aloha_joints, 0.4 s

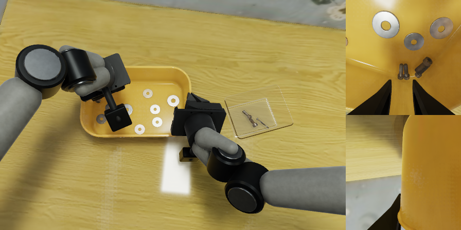R joints -65 20 -111 -90 -76 39 -48, 480 -17 65, 82 6 -57, 3 99 13, 3. L joints -40 37 -45 -82 -60 -36 -64, 522 169 48, 20 3 -98, -37 93 -5, 26. Camera 269 68 656, 28 -7 -96, -5 -100 6
[-0.701, 0.641, -0.784, -1.437, -1.041, -0.620, -1.108, 0.29, -1.131, 0.352, -1.940, -1.571, -1.327, 0.679, -0.833, 0.03]

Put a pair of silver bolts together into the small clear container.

[-0.691, 0.619, -0.783, -1.412, -1.073, -0.617, -1.096, 0.30, -1.131, 0.353, -1.942, -1.572, -1.324, 0.675, -0.836, 0.00]
